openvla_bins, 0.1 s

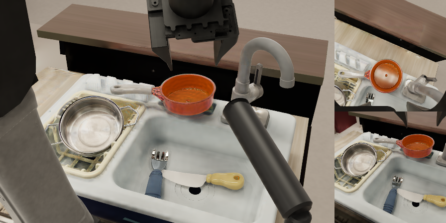R 38 -72 619, 4 32 95, 99 -11 0, 62. Camera 510, 0 -80 -60

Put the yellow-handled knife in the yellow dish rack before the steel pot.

134 141 124 118 113 107 194
